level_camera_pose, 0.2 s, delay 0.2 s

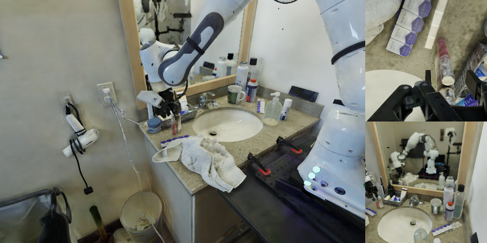R -59 422 749, 20 96 19, -73 2 68, 50. Camera 523, -1 52 85, 100 3 0
R485606437520596519427502568050

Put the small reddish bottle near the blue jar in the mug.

R485606437518597519426501567050
